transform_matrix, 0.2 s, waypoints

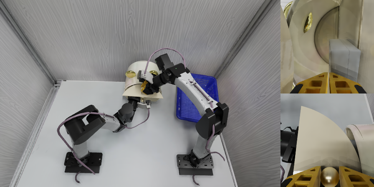R 332 -8 248, 1 70 -71, 100 -6 -5, 21. L 358 19 184, 95 -30 1, 1 -1 -100, 0. Camera -103 18 930, 51 -1 -86, 2 -100 3
right matrix: 0.078 0.997 0.009 0.332 0.712 -0.062 0.699 -0.008 0.698 -0.048 -0.715 0.248; gripper: 0.021
left matrix: -0.299 0.007 0.954 0.358 -0.954 -0.013 -0.299 0.019 0.010 -1.000 0.011 0.184; gripper: 0.000

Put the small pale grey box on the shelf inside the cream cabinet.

right matrix: 0.079 0.997 0.008 0.332 0.712 -0.062 0.699 -0.008 0.698 -0.050 -0.715 0.247; gripper: 0.015
left matrix: -0.323 -0.011 0.946 0.365 -0.946 0.016 -0.323 0.013 -0.012 -1.000 -0.016 0.169
